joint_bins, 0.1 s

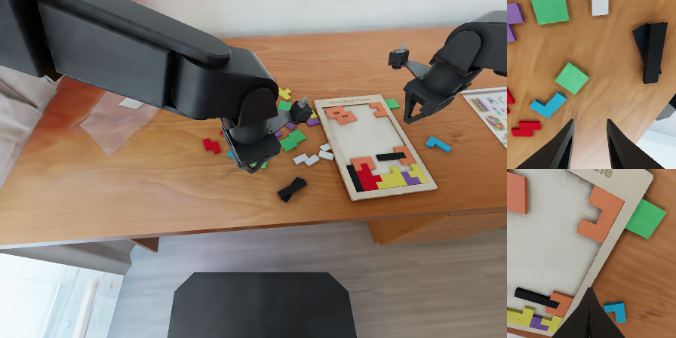R joints -88 54 109 -94 -90 -7 69, 554 -307 45, 0 0 -100, 54 -84 0, 0. L joints 91 -20 -113 116 93 28 -66, 440 33 54, -1 0 -100, -92 -39 1, 33. Torso joints 140. Base. Camera 219 25 409, 50 0 -87, 0 -100 0

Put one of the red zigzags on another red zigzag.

128 128 128 128 128 128 128 0 128 121 128 124 125 113 128 95 128 128 128 128
